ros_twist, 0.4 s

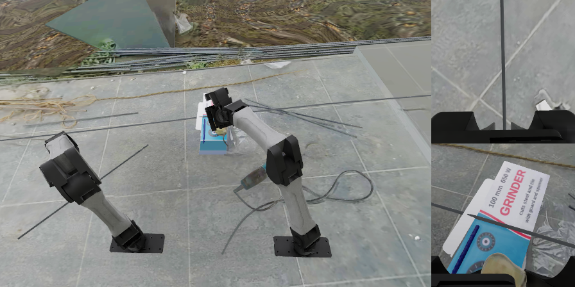R 467 -2 124, 59 23 -77, 39 -92 2, 60. L 238 553 44, -26 24 -94, 70 72 -1, 24. Camera -198 -22 946, 57 4 -82, 3 -100 -3

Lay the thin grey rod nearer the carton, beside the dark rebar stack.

right_twist: {linear: {x: -0.002, y: -0.002, z: 0.000}, angular: {x: -0.02, y: -0.01, z: 0.01}}
right_gripper: {position: 0.044}
left_twist: {linear: {x: -0.001, y: 0.001, z: 0.001}, angular: {x: 0.00, y: 0.01, z: 0.00}}
left_gripper: {position: 0.024}
